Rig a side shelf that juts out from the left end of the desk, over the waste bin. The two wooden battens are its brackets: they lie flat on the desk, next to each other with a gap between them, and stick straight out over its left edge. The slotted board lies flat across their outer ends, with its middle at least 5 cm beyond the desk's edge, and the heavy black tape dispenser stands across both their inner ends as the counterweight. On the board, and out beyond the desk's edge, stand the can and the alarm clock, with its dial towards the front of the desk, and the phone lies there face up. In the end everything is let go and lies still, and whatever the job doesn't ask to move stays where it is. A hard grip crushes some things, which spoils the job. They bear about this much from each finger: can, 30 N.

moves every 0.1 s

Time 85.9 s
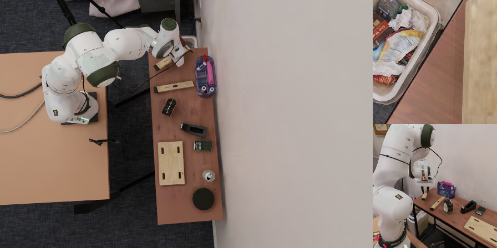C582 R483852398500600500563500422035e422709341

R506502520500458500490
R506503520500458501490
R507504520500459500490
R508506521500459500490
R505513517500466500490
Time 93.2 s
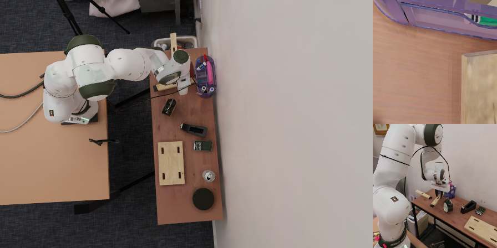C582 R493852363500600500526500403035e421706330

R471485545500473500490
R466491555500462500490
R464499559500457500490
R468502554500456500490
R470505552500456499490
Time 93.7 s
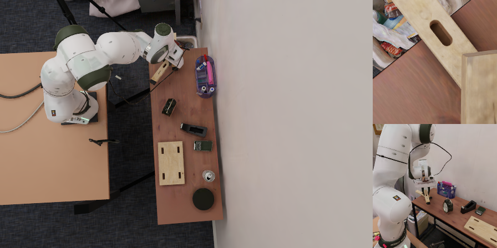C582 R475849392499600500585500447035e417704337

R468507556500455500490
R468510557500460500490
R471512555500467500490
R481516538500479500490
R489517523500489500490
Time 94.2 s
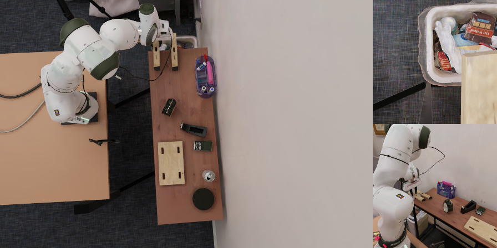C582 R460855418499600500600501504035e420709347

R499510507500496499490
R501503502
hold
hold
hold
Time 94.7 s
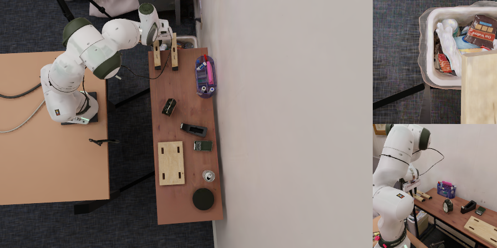C582 R460856419500600500600500506035e421712348

hold
R501507500
R501514500
R501516501
R502512501
R502505501
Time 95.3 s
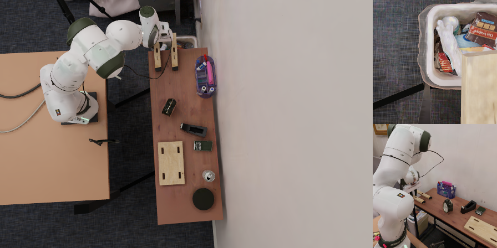C582 R460861419500600500600500506035e423714350

R501504501
R500503501500499500524
R501503501500499500524
R501501501500500500519
hold
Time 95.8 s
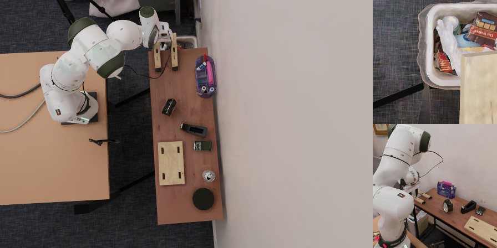C582 R460862419500600499600500507057e423715350

hold
hold
R501488500500501500525
R501474499500503500525
R510459481500509500512
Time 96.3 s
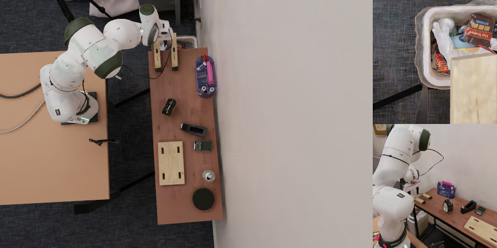C582 R462855419500600500600500502081e421711347

R518455464500514501500
R529466448501519501500
R531476444501522501500
R532486442500526501500
R533488441500529500500
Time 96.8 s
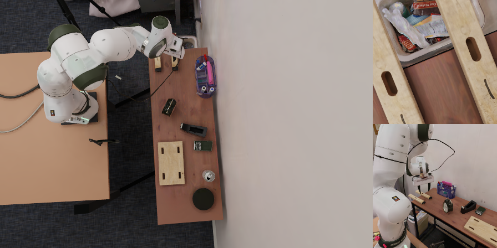C582 R478841391500600500592500461081e413700335

R531490440500530500500
R528491439500532500500
R525491437500533501500
R524490437500533500500
R522490436500533500500
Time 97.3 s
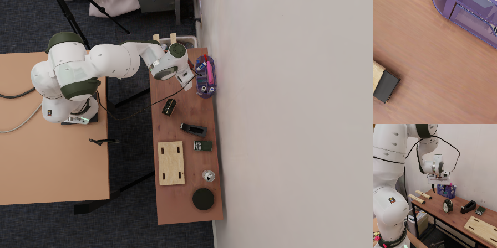C582 R493836357500600499551500414081e410698326

R520490435500533500500
R518491435501531501500
R518491435501530500500
R516491434500527500500
R515491435500525500500
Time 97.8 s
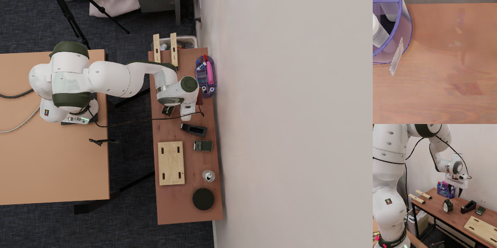C582 R503831321500600499497499400081e410698318

R514492438501521501500
R514492439501517501500
R510495455500511501500
R507496471500506500500
R503499492
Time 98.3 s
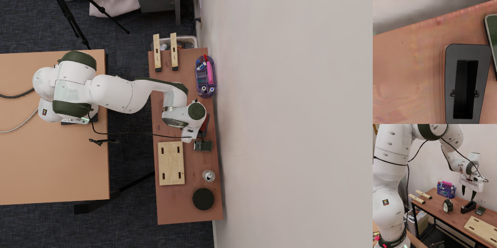C582 R508828296500600499474499403081e412700313

R500500498
hold
hold
hold
hold
R507510498
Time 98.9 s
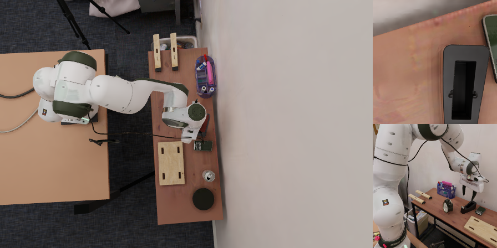C582 R508829296500600500474500404081e414701312

R514519495
R519541493
R518553492500499500500
R511553495
R505543498
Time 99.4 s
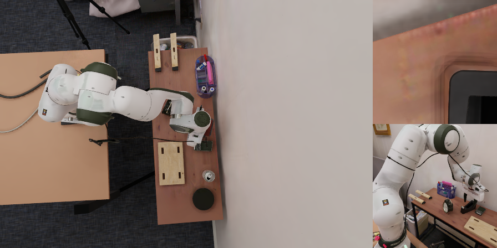C582 R514851294500600501474501403081e426713308

R501524499
R501514499
R502506499499500500460
R501503499499500500460
R501501500500500500460
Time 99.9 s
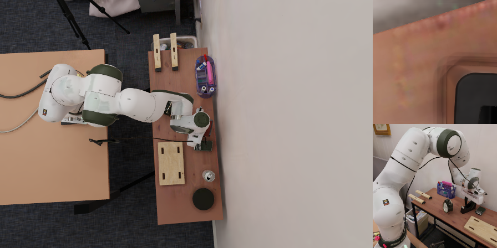C582 R515857294500600500474500403052e429717308

R501500499500500500460
R501500499500500500460
R501500499500500500460
R501488499
R501476499
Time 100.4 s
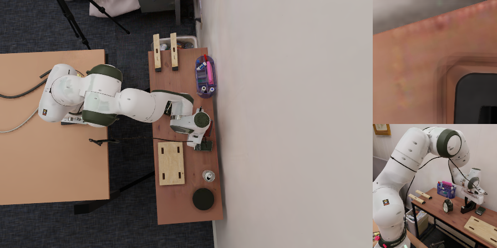C582 R515856293500600500474500403052e428716308

R499452502
R497438506500498500490
R492431516500497500490
R489433523500497500490
R483443539500496500490
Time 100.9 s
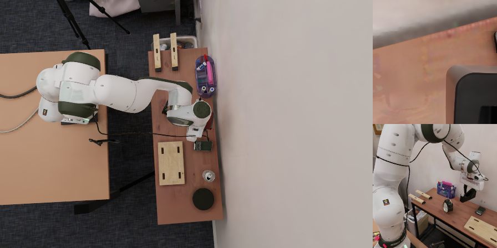C582 R512825301500600500479500402052e414701314

R479450548500495500490
R474467559500495500490
R473477563500496500490
R472489565500496500490
R472493566500495500490
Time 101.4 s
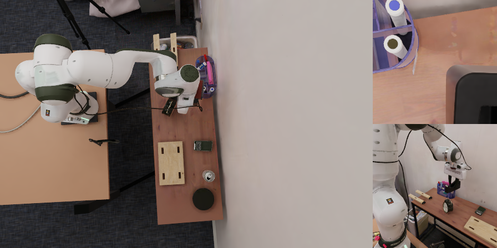C582 R500812333499600500489500401052e398691323

R472494565500495500490
R472494566500495499490
R473497566500495499490
R473501565500495499490
R475514561500496500490
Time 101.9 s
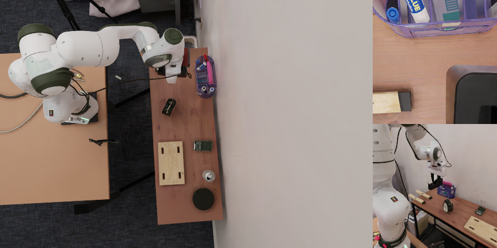C582 R485812368499600500499500400052e394690330

R477524558500496500490
R483543547500496499490
R488553537500497499490
R494556519499498499490
R498553511499498499490
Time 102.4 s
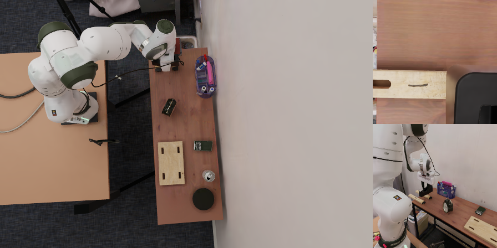C582 R476838388498600500505501400052e407697336

R502536504
R502524503
R503507501
R502499501
R501496500
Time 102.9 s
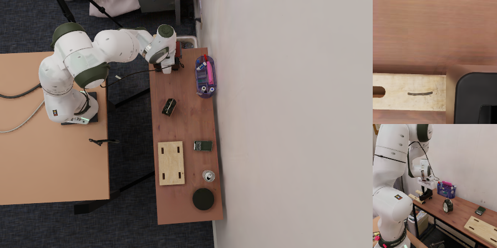C582 R477847389499600500506500400052e414702338

R501497500
R500497500
R500497500
R500497499
hold
hold
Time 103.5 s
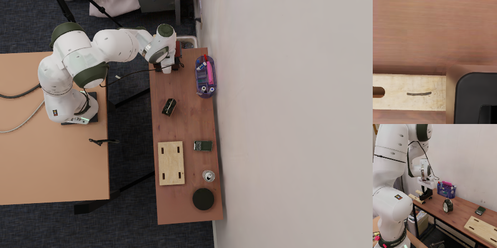C582 R477846389499600500506500400052e414702338

hold
hold
R501506501
R500513501
R501515501
R502512501
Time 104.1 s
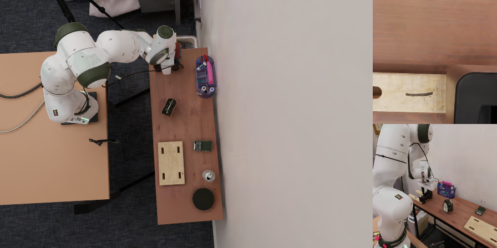C582 R476851389499600500506500400052e416704339

R503505500
R501503501
R500503501500499500524
R501503501500499500524
R501502500500500500519
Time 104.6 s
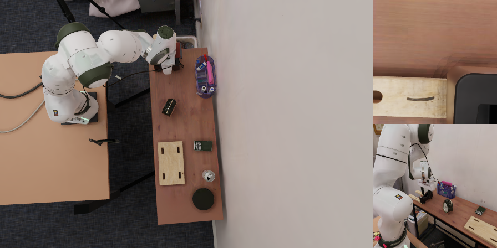C582 R477851389500600500507500400073e417704339

R499503499
R498503499
R498503499
R499503500
hold
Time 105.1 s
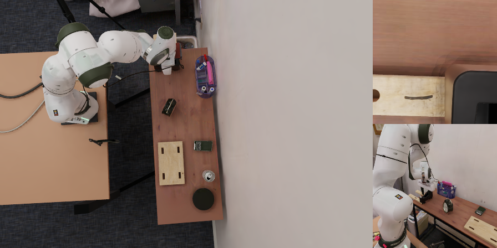C582 R477852389500600500506500400074e417704339

hold
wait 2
R500488500
R500475500
R497454496500504500460
R493443492500508501460
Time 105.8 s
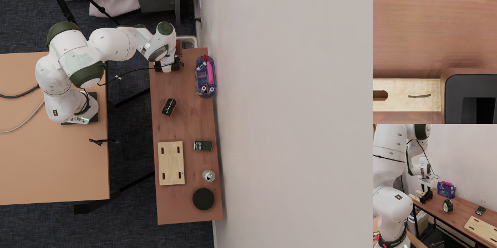C582 R477839389501600500502500400049e409699337

R482450475500513501460
R473461463501517501460
R464483449501521500474
R462493445501523500493
R464504443500526500500
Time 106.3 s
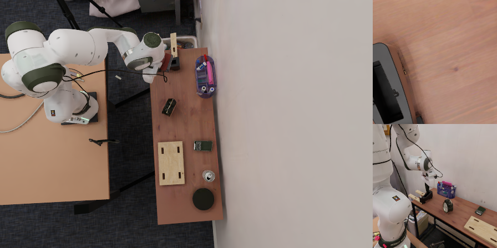C582 R463826366499600500464500407000e384687330

R468507441500528499500
R477508439500528499500
R484509436501529500500
R496509434500529500500
R502509435500529500500
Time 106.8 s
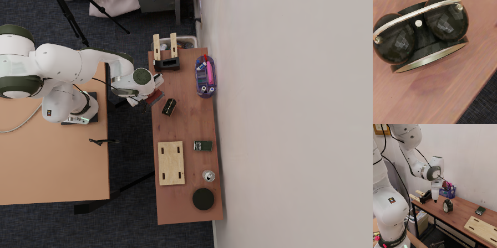C582 R455830332500600500420500440000e374685325

R507509436500528500500
R510510436500526500500
R515510436499524500500
R518510438499522500500
R520509441500518500500
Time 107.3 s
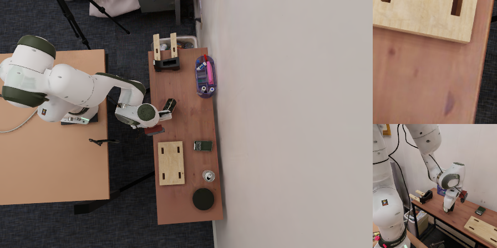C582 R461835298500600500402500483000e385687318

R520508445500514501500
R515506461500509501500
R511504475501505500500
R504501491
R501500497
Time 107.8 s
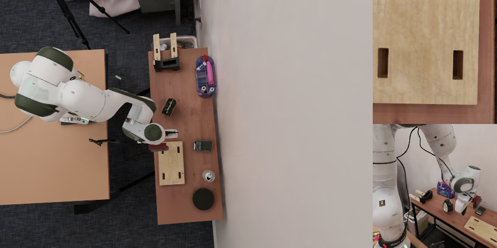C582 R467837283500600500400500495000e394690312

hold
R499500502
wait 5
R501513500
R503527501
R505549500499501500500
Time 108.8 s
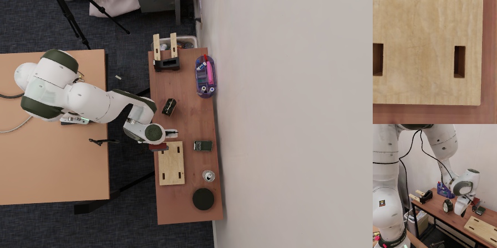C582 R467845283500600501400500495000e399693310

R507559500
R506548499
R504532499
R502510492
R501502486
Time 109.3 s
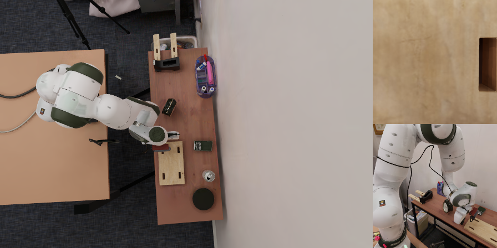C582 R468862282500600500400500496000e414703304

R498500476500496500500
R494501473501492501500
R492502467500490500500
R493501463500489500500
R496501469500491500500
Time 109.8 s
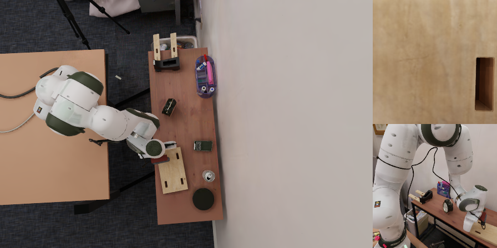C582 R464862266500600500402500481000e412704298

R498502477500493501500
R501502490500496500500
R501502497
hold
hold
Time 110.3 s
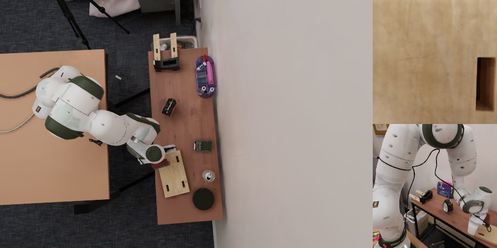C582 R464862262500600501403500476000e411704296

hold
R500490502
R500479505
R515471507
R531472506
R551479503
